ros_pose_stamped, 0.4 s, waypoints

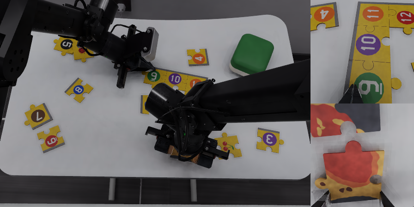R 184 -64 16, -4 1 -100, -33 -94 0, 50. L 411 10 12, -8 -77 -63, -99 14 -5, 0. Camera -12 10 711, 42 -2 -91, 0 -100 2
right_pose: {position: {x: 0.1844, y: -0.0641, z: 0.0157}, orientation: {x: -0.986, y: 0.166, z: 0.020, w: 0.003}}
right_gripper: {position: 0.0502}
left_pose: {position: {x: 0.4106, y: 0.0101, z: 0.0124}, orientation: {x: 0.583, y: -0.690, z: 0.297, w: 0.309}}
left_gripper: {position: 0.0000}

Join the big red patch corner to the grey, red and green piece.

right_pose: {position: {x: 0.1870, y: -0.0644, z: 0.0126}, orientation: {x: -0.987, y: 0.157, z: 0.021, w: 0.004}}
right_gripper: {position: 0.0435}
left_pose: {position: {x: 0.4038, y: 0.0157, z: 0.0000}, orientation: {x: 0.598, y: -0.691, z: 0.273, w: 0.302}}
